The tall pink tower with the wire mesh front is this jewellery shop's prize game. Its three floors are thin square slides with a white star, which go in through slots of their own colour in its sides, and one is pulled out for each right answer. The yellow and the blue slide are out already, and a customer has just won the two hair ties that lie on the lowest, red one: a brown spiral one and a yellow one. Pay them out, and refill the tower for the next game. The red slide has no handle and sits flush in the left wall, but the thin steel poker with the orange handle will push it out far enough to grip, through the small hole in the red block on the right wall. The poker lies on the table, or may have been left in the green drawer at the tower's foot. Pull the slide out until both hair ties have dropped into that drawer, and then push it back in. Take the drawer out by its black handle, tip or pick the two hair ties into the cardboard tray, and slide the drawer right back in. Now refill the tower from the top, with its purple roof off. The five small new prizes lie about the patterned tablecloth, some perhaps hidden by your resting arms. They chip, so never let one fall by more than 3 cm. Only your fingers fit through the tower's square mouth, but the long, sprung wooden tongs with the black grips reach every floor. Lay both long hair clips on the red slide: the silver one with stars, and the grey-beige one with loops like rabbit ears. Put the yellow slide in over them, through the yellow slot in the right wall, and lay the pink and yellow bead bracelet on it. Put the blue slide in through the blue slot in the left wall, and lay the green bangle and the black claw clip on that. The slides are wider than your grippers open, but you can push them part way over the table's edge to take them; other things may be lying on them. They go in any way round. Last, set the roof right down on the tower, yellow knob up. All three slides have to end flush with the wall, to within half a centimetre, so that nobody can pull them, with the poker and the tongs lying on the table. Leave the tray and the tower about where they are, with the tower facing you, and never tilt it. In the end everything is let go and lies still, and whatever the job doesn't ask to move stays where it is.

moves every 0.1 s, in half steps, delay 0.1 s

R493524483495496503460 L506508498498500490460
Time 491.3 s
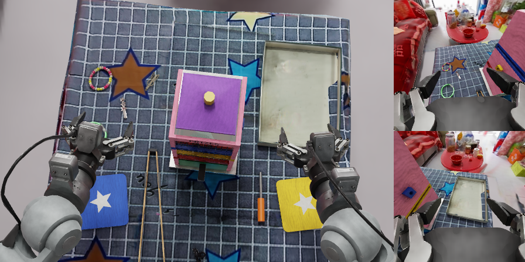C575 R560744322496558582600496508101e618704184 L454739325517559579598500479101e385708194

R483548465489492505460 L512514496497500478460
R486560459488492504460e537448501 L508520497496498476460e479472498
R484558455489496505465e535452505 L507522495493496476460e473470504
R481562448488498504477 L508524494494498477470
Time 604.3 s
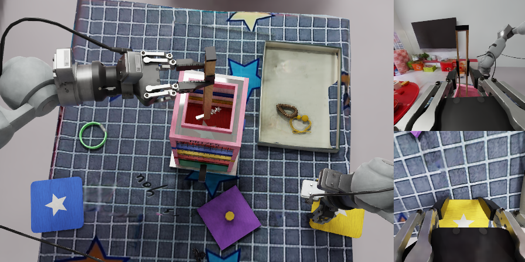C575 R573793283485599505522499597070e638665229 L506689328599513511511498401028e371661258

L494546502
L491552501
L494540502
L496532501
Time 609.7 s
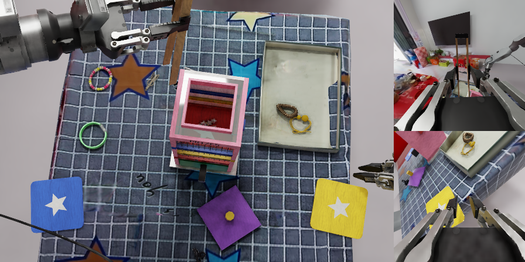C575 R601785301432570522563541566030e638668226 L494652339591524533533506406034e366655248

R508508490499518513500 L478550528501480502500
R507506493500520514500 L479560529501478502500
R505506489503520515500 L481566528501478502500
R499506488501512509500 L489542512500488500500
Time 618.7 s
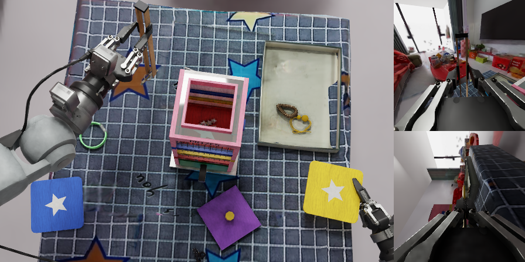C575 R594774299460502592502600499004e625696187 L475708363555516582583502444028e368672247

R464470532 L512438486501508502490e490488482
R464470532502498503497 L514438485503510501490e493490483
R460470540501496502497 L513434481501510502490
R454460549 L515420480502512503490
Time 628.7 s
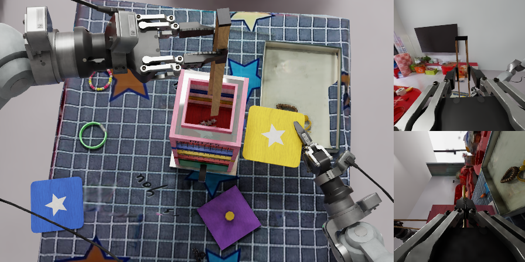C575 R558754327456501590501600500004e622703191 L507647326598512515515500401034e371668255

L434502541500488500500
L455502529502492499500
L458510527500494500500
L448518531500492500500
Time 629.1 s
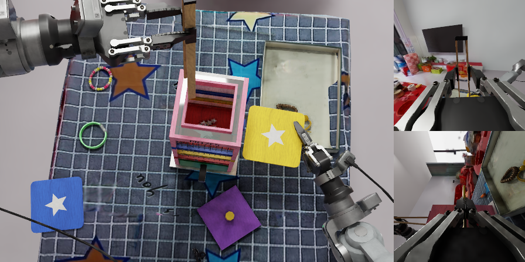C575 R558754327456501590501600500004e622703191 L497647332597512520520500402034e368666250

L435524540500488500500
L457518525498494501500
L460524523498494501500
L453534528500492500500
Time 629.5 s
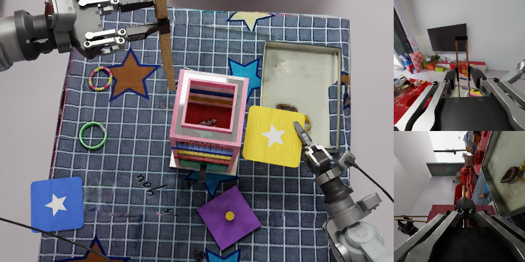C575 R558754327456501590501600500004e622703191 L488651337596513525525500403034e366665245

L444544534499492498500
L462530522
L464534522498494501500
L458542524500492500500
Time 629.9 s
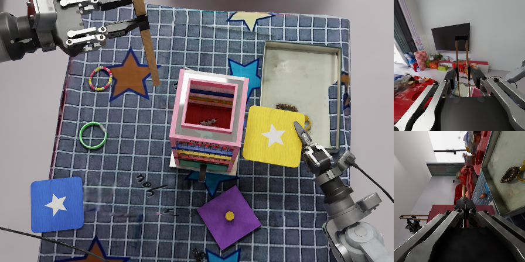C575 R558754327456501590501600500004e622703191 L479657342595512529529500404034e365665242

L449554528498492501500
L465538517
L467538518498494501500e499512491
L463548521500494500500e500514490
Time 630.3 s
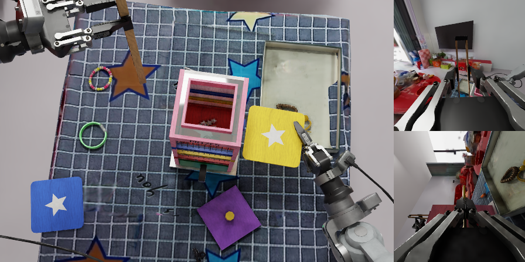C575 R558754327456501590501600500004e622703191 L471666346594513533533501406034e364665239

L456558524499494498500
L470538516
L473542517498496501500
L467548518500494500500
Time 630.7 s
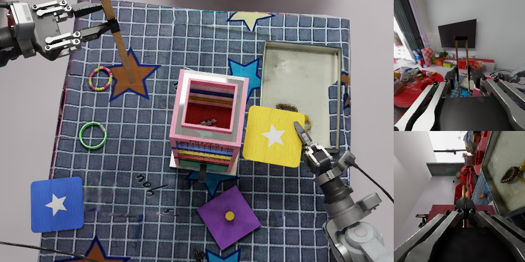C575 R558754327456501590501600500004e622703191 L464675350592512536536501407034e364667238

L460564520497494499500
L473544514
L474542515500496500500
L470550516502496499500
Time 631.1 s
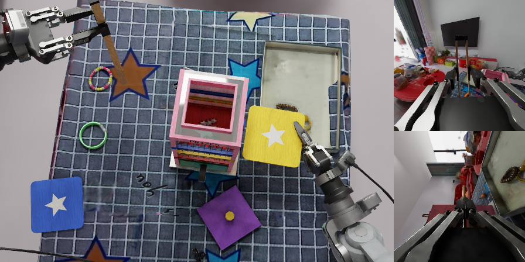C575 R558754327456501590501600500004e622703191 L458684354591512539539501408034e365668238

L464568518497494499500
L475544513
L475544513
L470552516500496500500
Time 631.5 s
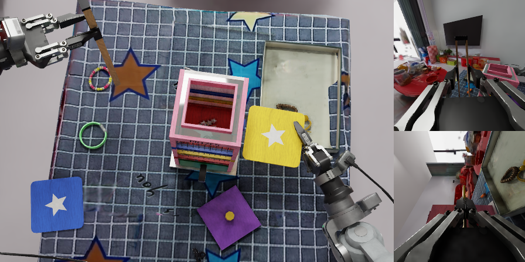C575 R558754327456501590501600500004e622703191 L452694356591512541541500409034e365671239

L463568521498494501500
L476544512
L478542513500496500500
L471548515
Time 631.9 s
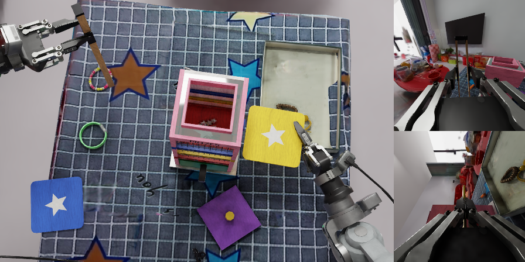C575 R558754327456501590501600500004e622703191 L446704360589512544544501410034e367674241

L469560514497496499500
L473546514
L484536509500496500500e508524502
L492532506e507524500
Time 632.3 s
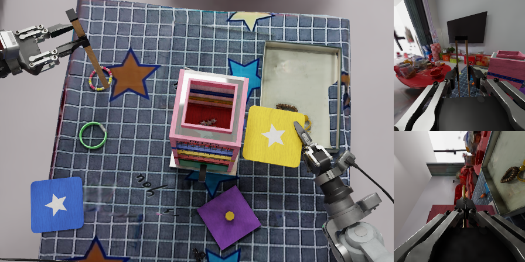C575 R558754327456501590501600500004e622703191 L442713362588512545546500411034e368678243

L495526503
L494520502
L494516502
L497516502
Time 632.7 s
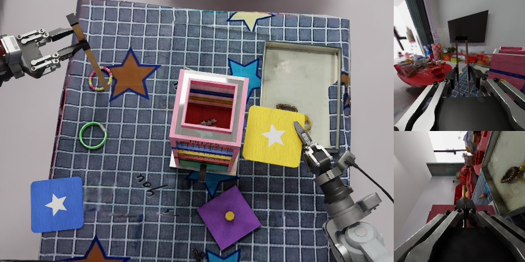C575 R558754327456501590501600500004e622703191 L441718362588512546546500411034e369681243

L497516502
L497516499
L496516501
L498510501
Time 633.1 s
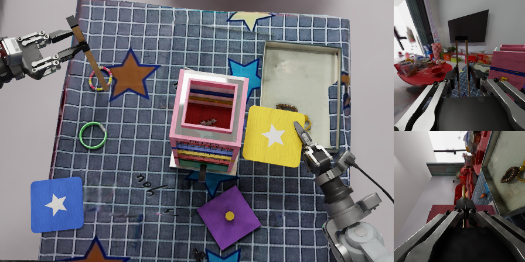C575 R558754327456501590501600500004e622703191 L440721363588512546547500411034e370682244

L500504500
hold
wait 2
R494500502 L502520499
R490500502500498500497 L500534500
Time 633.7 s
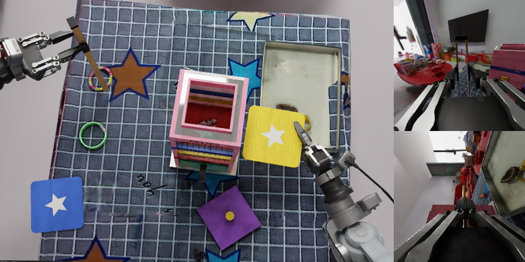C575 R558754327456501590501600500004e622703192 L440722363588512546547500412034e370683244

R488500501 L499540498
R491500501 L497524499501498502500
R490500502 L498518501
R485498503 L500518500
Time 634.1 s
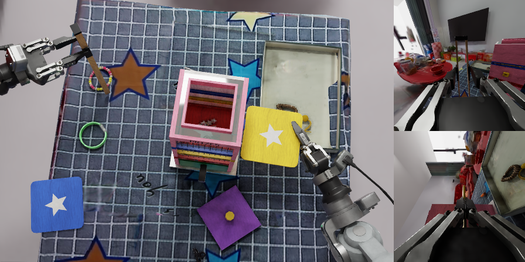C575 R557754327455501589502600500004e621703192 L440728363588512547547501412034e372686245

R487498502 L500514500
R487498502 L499508498
R485500503
R485498503
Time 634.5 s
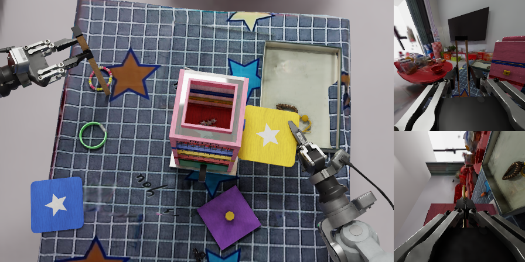C575 R555754327455501589502600500004e621704192 L440730363587512547547501412034e372686245

R485498503
R485498503
R487498502
R491498501
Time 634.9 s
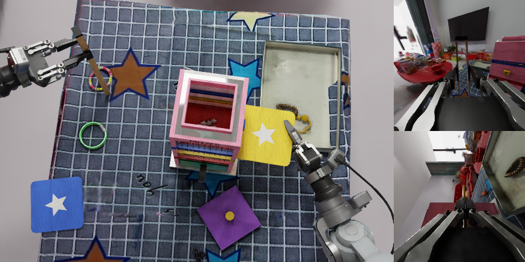C575 R552754328455501589502600500004e620706192 L440730362588512547547501412034e372686245

R494498502
R496498501
R497498502
hold
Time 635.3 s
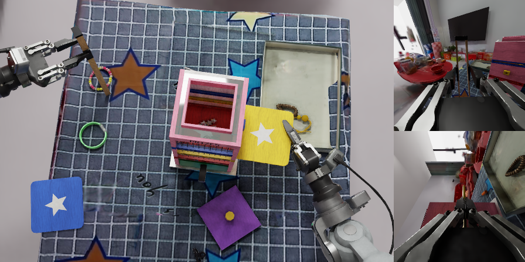C575 R552754328455501589502600500004e619707192 L440730362588512547547501412034e372686245

hold
R473498504 L500500500500500500466
R447498508 L500500500500500500466
R440498508 L500500500500500500474
R451498507 L501498502500500500474
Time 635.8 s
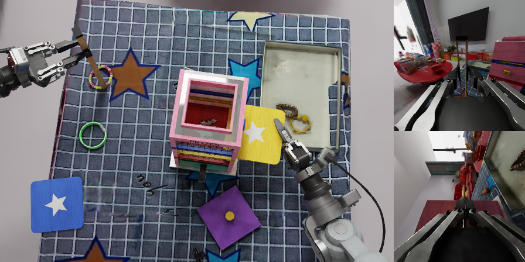C575 R546754329456501590502600500004e617709193 L440730362588512547547501412026e372686245

R460498506 L501498502500500500474
R475498503
R480498502
R480500502
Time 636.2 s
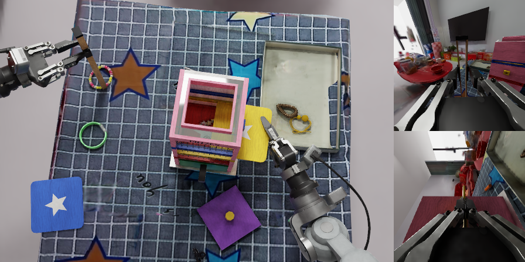C575 R539754330455501590502600500004e614713194 L440730362588512547547501412026e372686245

R480498502
R481498501
R481500501
R481500501
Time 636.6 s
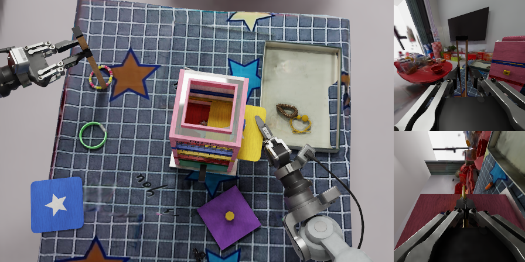C575 R536754330456501590502600500004e612714194 L440730362588512547547501412026e372686245

R481498501
R486498500
R490500500
R493498500
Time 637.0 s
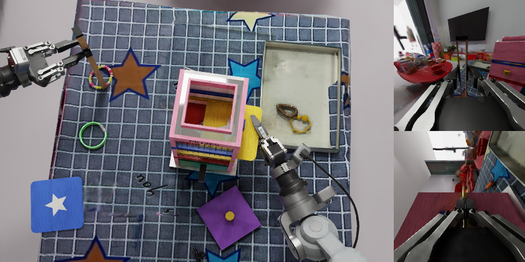C575 R534754331456501590502600500004e611716194 L440730363588512547547501412026e372686245

R494500499
R496500498
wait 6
R497500499500498500514 L500470500
R497500499500498500512 L502440499
R500500500500500500509 L499446498
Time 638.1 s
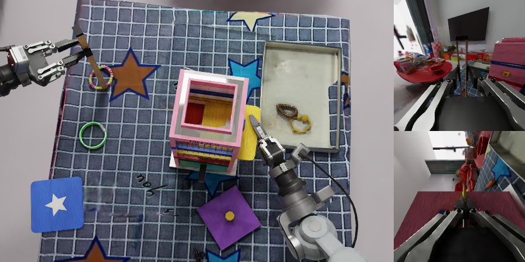C575 R532754331455501589501600500009e611716195 L440727362587513547547500412026e371685245

R518500497 L509450492502504499490
R530500491499504498500 L519446485500506500490
R535504490 L520436486500506500490
R526502482500508500500 L525436483500508500490
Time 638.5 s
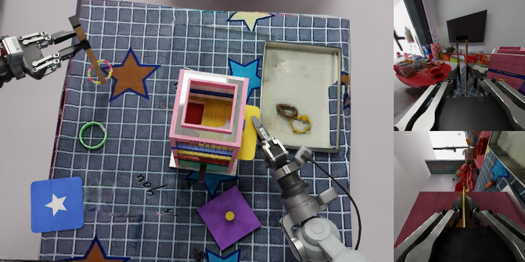C575 R535754329455501589501600500014e612714193 L443716361589513545545500411026e369680242

R523502474500512500500 L531438478500508500490
R519506467497512499500 L532434476502508499490
R520502469498512501500 L533434474503510501490
R520502469500512500500 L533436477501510502490
